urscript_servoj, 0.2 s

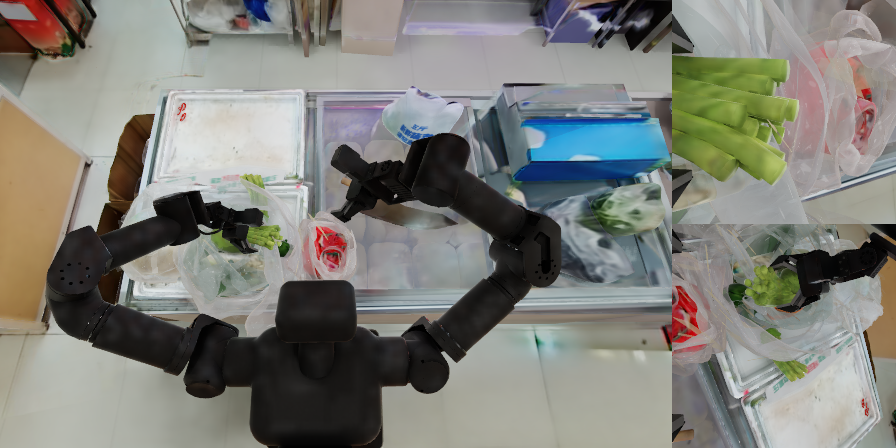R joints 63 -133 -106 -106 -116 78 4, 388 -48 486, 20 58 -79, 94 -34 -1, 105. L joints 31 126 13 -123 60 9 -41, 357 206 232, -5 -47 -88, -99 11 0, 83. Camera 27 -30 1267, 34 -1 -94, 0 -100 1
servoj([1.1035, -2.3291, -1.8483, -1.8531, -2.0247, 1.3624, 0.0715]) # right
rq_move(3) # right
servoj([0.5328, 2.2074, 0.2313, -2.1510, 1.0389, 0.1567, -0.7128]) # left
rq_move(56) # left

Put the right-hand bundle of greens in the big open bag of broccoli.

rq_move(0) # right
servoj([0.4963, 2.2017, 0.2226, -2.1565, 1.0458, 0.1640, -0.7390]) # left
rq_move(55) # left
